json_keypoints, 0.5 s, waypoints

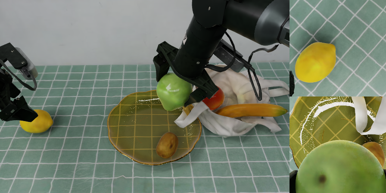R 384 -45 174, 19 22 -96, -70 -66 -28, 77. L 371 298 151, 26 -28 -92, -76 -65 -2, 88. Camera 1 20 546, 70 1 -72, -1 -100 -2
{"right": {"points": [361.4, -71.0, 288.8, 417.4, -13.0, 187.6, 350.1, -77.0, 160.0]}, "left": {"points": [339.1, 331.9, 261.7, 329.5, 262.6, 150.2, 411.7, 332.9, 151.9]}}

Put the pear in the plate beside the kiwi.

{"right": {"points": [355.2, 11.6, 227.9, 410.6, 51.6, 119.2, 331.1, 10.2, 101.8]}, "left": {"points": [339.1, 331.8, 261.6, 329.5, 262.7, 150.0, 411.6, 332.9, 151.7]}}
